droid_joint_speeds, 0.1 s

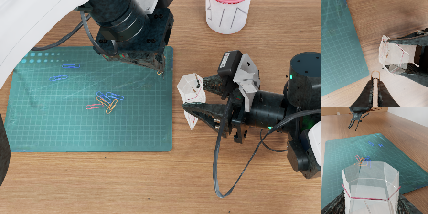R joints 13 123 40 63 -56 -15, 369 -16 70, 32 93 -19, 94 -33 -2, 48. L joints -22 115 101 -66 19 -9, 380 44 147, 4 -36 -93, -24 -91 34, 7. Camera -22 7 715, 50 5 -87, 4 -100 -3

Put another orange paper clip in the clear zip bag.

[0.00, 0.00, 0.00, 0.00, 0.00, 0.00, 0.54, -0.07, 0.06, 0.03, -0.01, 0.02, 0.03, 0.97]
